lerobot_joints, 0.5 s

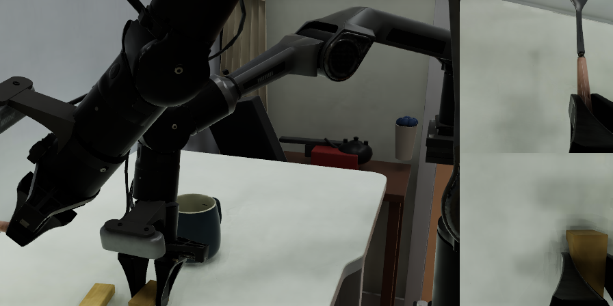R joints 43 169 -141 12 57 -51, 369 115 23, 1 22 -98, 100 -2 1, 28. L joints -3 100 -41 -47 -12 32, 397 301 202, 66 6 -75, 19 -98 8, 11. Camera 45 715 439, 32 -90 -31, -94 -33 0
{"right_j1.pos": 43.5, "right_j2.pos": 169.0, "right_j3.pos": -140.9, "right_j4.pos": 11.6, "right_j5.pos": 57.0, "right_j6.pos": -51.5, "right_grip.pos": 28, "left_j1.pos": -3.2, "left_j2.pos": 100.4, "left_j3.pos": -40.7, "left_j4.pos": -47.1, "left_j5.pos": -11.9, "left_j6.pos": 32.4, "left_grip.pos": 11}

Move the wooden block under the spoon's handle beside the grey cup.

{"right_j1.pos": 43.9, "right_j2.pos": 169.8, "right_j3.pos": -142.3, "right_j4.pos": 12.0, "right_j5.pos": 58.0, "right_j6.pos": -51.8, "right_grip.pos": 59, "left_j1.pos": -3.2, "left_j2.pos": 100.4, "left_j3.pos": -40.7, "left_j4.pos": -47.1, "left_j5.pos": -11.9, "left_j6.pos": 32.4, "left_grip.pos": 0}
